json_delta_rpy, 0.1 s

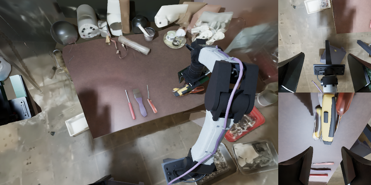R 361 -347 78, -4 -12 -99, -96 -26 7, 57. L 277 250 396, 46 -3 -89, -1 -100 3, 87. Camera 93 -34 800, 37 -9 -93, -25 -97 0

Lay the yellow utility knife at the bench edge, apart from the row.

{"left": {"position": {"x": 0.0, "y": 0.8, "z": 1.1}, "rotation": {"roll": 0.0, "pitch": -0.1, "yaw": -0.1}, "grip": 1.00}}
